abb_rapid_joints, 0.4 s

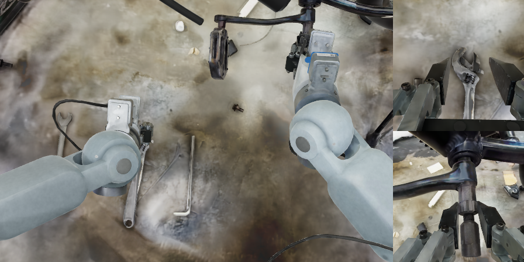R joints -53 56 -6 103 60 -26 49, 562 -206 269, 78 -7 -62, -9 -100 1, 22. L joints 32 -47 47 -98 -94 19 -55, 419 143 117, 42 -3 -91, -7 -100 -1, 43. Camera 136 9 1332, 21 0 -98, 1 -100 0
T_ROB_R: MoveAbsJ [-52.7,56.1,-6.5,103.4,60.2,-26.3,48.8], vmax, fine, tool0;
T_ROB_R: g_MoveTo 22.1;
T_ROB_L: MoveAbsJ [31.7,-47.5,47.1,-98.2,-94.1,19.1,-54.9], vmax, fine, tool0;
T_ROB_L: g_MoveTo 43.1;

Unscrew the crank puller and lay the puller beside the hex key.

T_ROB_R: MoveAbsJ [-47.3,61.2,-14.5,100.5,55.5,-33.0,63.2], vmax, fine, tool0;
T_ROB_R: g_MoveTo 0.0;
T_ROB_L: g_MoveTo 43.7;
